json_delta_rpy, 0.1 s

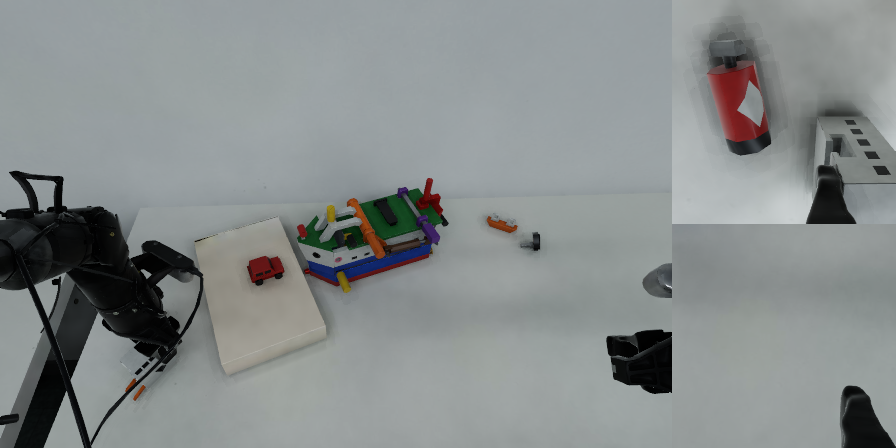R 237 -264 178, 61 8 -79, 9 -100 -3, 30. L 312 296 60, 0 0 -100, -56 -83 0, 43. Camera 37 36 585, 68 1 -73, -1 -100 -3

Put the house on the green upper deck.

{"right": {"position": {"x": 4.9, "y": 9.5, "z": 3.5}, "rotation": {"roll": 1.3, "pitch": -0.1, "yaw": 0.9}, "grip": 0.31}, "left": {"position": {"x": 1.6, "y": -4.8, "z": 5.5}, "rotation": {"roll": -1.1, "pitch": -0.4, "yaw": 0.7}, "grip": 0.00}}
